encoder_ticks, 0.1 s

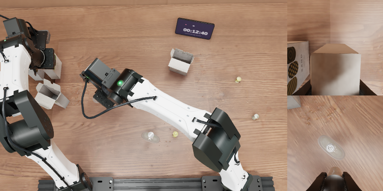R joints 54 122 107 -51 -1 1, 306 170 134, 27 35 -90, 80 -60 1, 18. L joints 19 116 94 -51 6 19, 438 389 103, 33 -1 -95, 0 -100 1, 36. Camera 31 36 905, 32 1 -95, -1 -100 -1
2658,3433,3263,1467,2035,2054,18,2269,3367,3119,1470,2112,2260,36

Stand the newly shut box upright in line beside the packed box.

2664,3456,3288,1463,2028,2049,14,2270,3358,3114,1474,2115,2263,35
